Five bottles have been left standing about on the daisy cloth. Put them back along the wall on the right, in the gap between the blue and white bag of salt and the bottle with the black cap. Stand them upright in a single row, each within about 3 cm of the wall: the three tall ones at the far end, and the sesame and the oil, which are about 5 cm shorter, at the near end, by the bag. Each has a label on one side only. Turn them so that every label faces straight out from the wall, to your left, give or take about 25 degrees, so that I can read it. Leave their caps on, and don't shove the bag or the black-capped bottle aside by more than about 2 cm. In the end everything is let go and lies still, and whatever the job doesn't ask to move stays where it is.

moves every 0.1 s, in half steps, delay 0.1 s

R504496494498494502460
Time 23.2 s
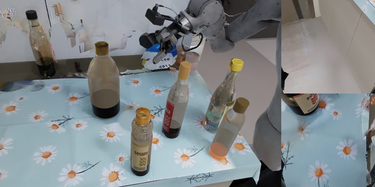C540 R508598417425560472465499594121e599607481 L568591252405525517517497598121e666613297

R510494488498488504460
R522486476494474508460e528486532
R534480464492460512471e540484538
R542476464492454516483
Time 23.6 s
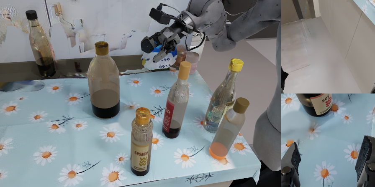C540 R511595412427555458450500587074e602606483 L568591252405525517517497598121e666613297

R550476456490452516493
R558472451486450514500
R564468449484448512500
R574460447484450510500
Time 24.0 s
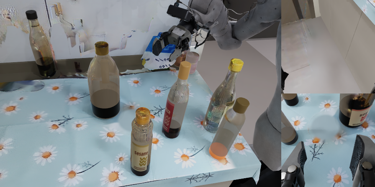C540 R522589401443542429422499562062e610606486 L568591252405525517517497598121e666613297

R585456445484450508500
R594448449482448508500
R594446457482448506500
R592442465482448504500
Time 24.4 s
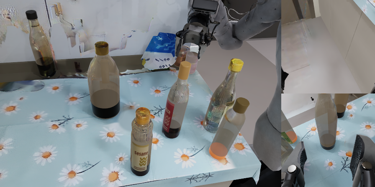C540 R541579390473529408404499528062e610605487 L568591252405525517517497598121e666613297

R590444469482448504500
R580450475484452502500
R572454479486456500500
R550468488492468500500
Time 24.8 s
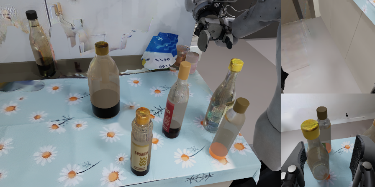C540 R560568384509516402400499491062e605603488 L568591252405525517517497598121e666613297

R530480494496480500500
R512492498498492500500
hold
hold
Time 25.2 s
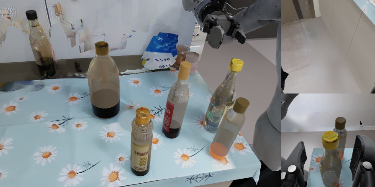C540 R566564383521512403402499479062e600601488 L568591252405525517517497598121e666613297

hold
R502512484
R506524470
R515538446
R517550428
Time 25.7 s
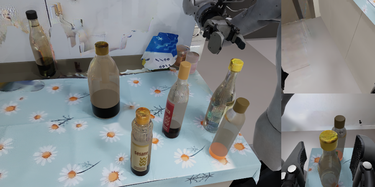C540 R566568379520514403402498480062e600603486 L568591252405525517517497598121e666613297

R519538442
R516520464
R506508484
R504502494
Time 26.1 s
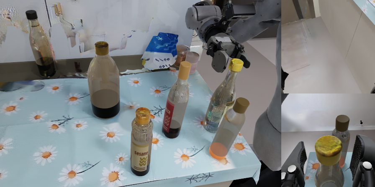C540 R568575369521513403402499479062e601610478 L568591252405525517517497598121e666613297

hold
hold
R500500498500500500460
R500500498500500500460
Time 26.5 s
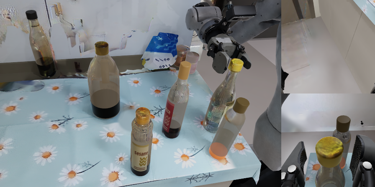C540 R568575369521513403402499479056e602610478 L568591252405525517517497598121e666613297

R500498500500500500460
R500498500500500500466
R500498500500500500466
R500498500500500500466
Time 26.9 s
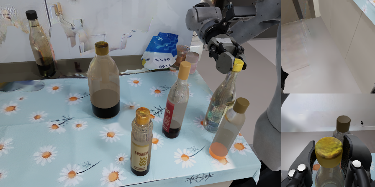C540 R568575369521513403402499479034e601610477 L568591252405525517517497598121e666613297

R500484500
R500470500
R488470506500506502490
R474478510500512502490
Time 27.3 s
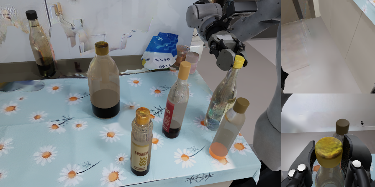C540 R568572369520513403402500480034e600609478 L568591252405525517517497598121e666613297

R448490520500522502490
R430496529498530502490
R406500541498542500490
R390502547498548500490
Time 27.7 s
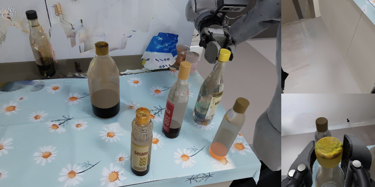C540 R556571373502513401400498497034e601609479 L568591252405525517517497598121e666613297

R379498555498550500490
R373496557498550500490
R382494553498542500490
R396490547498530500490
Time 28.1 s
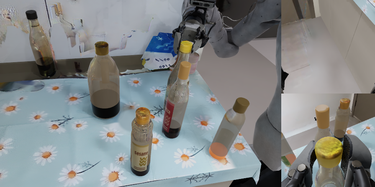C540 R531571384468514406405499532034e604611478 L568591252405525517517497598121e666613297

R416490539498520502490
R428492533498516502490
R456506518498510502490
R476516510498506500490
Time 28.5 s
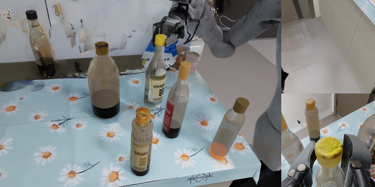C540 R515571391455513412411498545034e600610476 L568591252405525517517497598121e666613297

R494522502
R498522500
R502512500
hold
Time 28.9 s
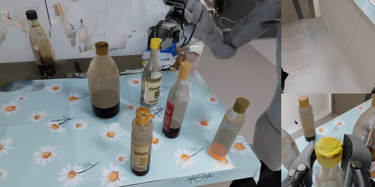C540 R513575392454513412412499547034e601611475 L568591252405525517517497598121e666613297

hold
hold
R500498500500500502528
R502498502500500502528
R498502500500508500524
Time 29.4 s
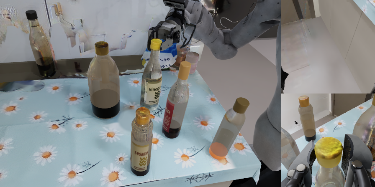C540 R513575392454512412411499547045e602612475 L568591252405525517517497598121e666613297

R496508498500516500507
R494514494500530500500
R494520494498544500500
R498522490498552500500
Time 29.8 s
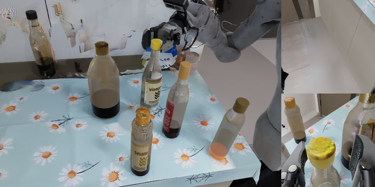C540 R511576393438512423422498563060e606615472 L568591252405525517517497598121e666613297

R498526490498556498500
R498520490496554498500
R500518488496554500500
R506500492498554498500
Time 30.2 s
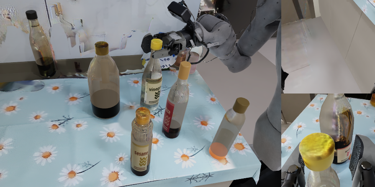C540 R508580395410511457456498590060e613621461 L568591252405525517517497598121e666613297

R516486490498554498500
R518468492498548500500
R518468488498540498500
R512472490496526500500
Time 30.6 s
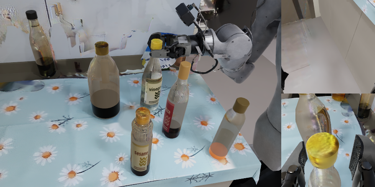C540 R510578397401512496495497600060e610623445 L568591252405525517517497598121e666613297

R508484488496512500500
R504494494
R500498496e510500478
Re510500484
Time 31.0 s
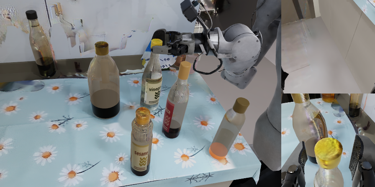C540 R511575395401512504504499600060e608623436 L568591252405525517517497598121e666613297

R500504500
hold
hold
hold
R500502500502500500460
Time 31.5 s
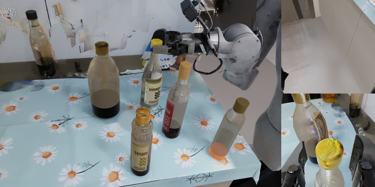C540 R511575395401512504504499600060e609623434 L568591252405525517517497598121e666613297

R500502500502500500460
R500502498500500500460
R500500498500500500465
R500500498500500500465
